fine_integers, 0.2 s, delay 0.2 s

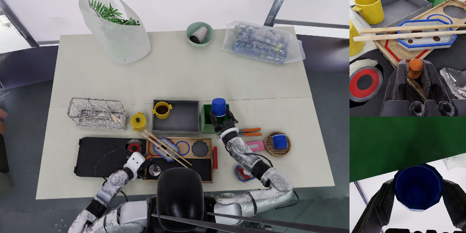R 371 -165 157, 95 31 -11, -29 94 16, 56. L 218 112 62, 62 -61 -50, -70 -71 0, 16. Camera -26 20 1103, 37 -1 -93, -3 -100 0
37060,-16526,15727,-1266,16909,3598,5576,21760,11181,6245,22488,-9224,13027,1631

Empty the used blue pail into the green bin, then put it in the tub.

37061,-16429,15745,4298,16979,8589,1462,21760,11196,6234,22496,-9207,13035,1070
